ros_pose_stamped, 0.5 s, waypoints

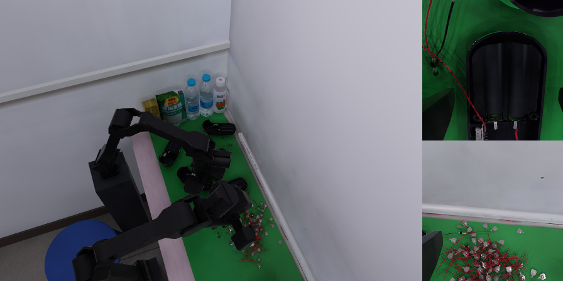R 356 -225 278, 77 1 -64, 2 -100 1, 86. L 316 30 40, 1 -2 -100, -70 -72 1, 71. Camera 122 -499 1166, 22 50 -83, 92 -39 1
right_pose: {position: {x: 0.3556, y: -0.2253, z: 0.2780}, orientation: {x: -0.905, y: -0.012, z: -0.424, w: 0.000}}
right_gripper: {position: 0.0860}
left_pose: {position: {x: 0.3164, y: 0.0305, z: 0.0402}, orientation: {x: 0.926, y: -0.377, z: 0.006, w: 0.007}}
left_gripper: {position: 0.0708}

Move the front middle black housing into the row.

right_pose: {position: {x: 0.3557, y: -0.2252, z: 0.2785}, orientation: {x: -0.905, y: -0.012, z: -0.425, w: 0.001}}
left_pose: {position: {x: 0.3164, y: 0.0299, z: 0.0235}, orientation: {x: 0.926, y: -0.377, z: 0.006, w: 0.007}}
left_gripper: {position: 0.0711}
